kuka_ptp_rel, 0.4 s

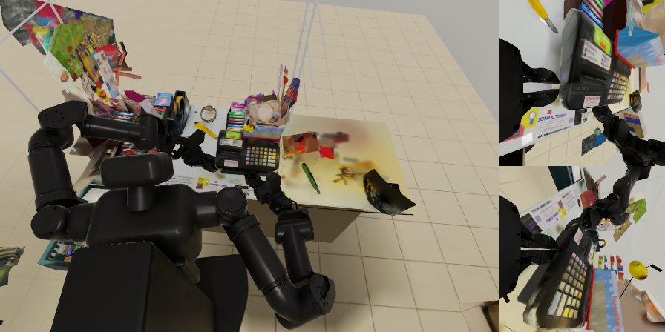R joints 77 -24 -42 -142 -42 -6 32, 262 -301 48, 84 48 -25, 49 -87 -4, 0. L joints 71 160 63 -111 90 20 -7, 334 -174 21, -6 -71 -70, -100 8 1, 14. Camera -294 -229 943, 55 -8 -83, -12 -99 2

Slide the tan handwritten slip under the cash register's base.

L: PTP_REL {A1 -2.10, A2 -1.27, A3 0.64, A4 -1.22, A5 1.61, A6 1.33, A7 -0.16}
L: GRIP(54.8)
